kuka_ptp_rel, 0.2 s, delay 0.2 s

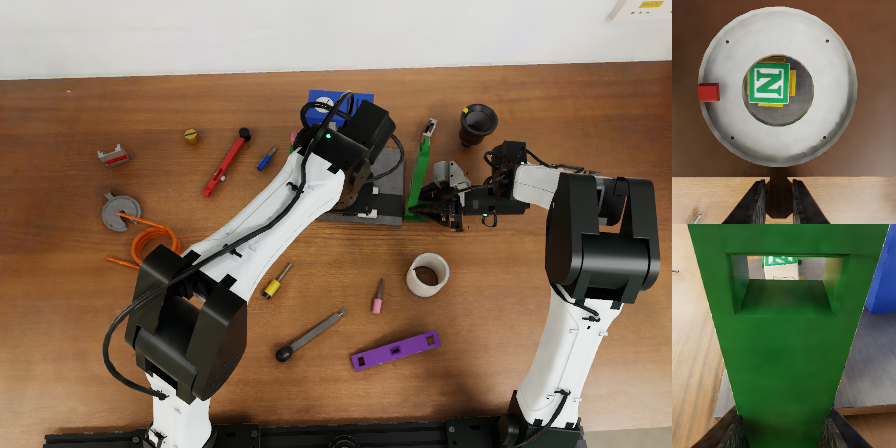R joints -8 133 78 -32 -73 -83, 412 -138 35, 13 94 -30, 98 -16 -9, 30. L joints -35 119 101 -60 -8 -30, 381 11 114, 24 -1 -97, -8 -100 0, 16. Camera 70 30 787, 37 -2 -93, -3 -100 1

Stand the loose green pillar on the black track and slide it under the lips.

R: PTP_REL {A1 0.01, A2 -0.06, A3 0.79, A4 -2.10, A5 -0.12, A6 -1.56}
R: GRIP(0.0)
L: GRIP(0.0)
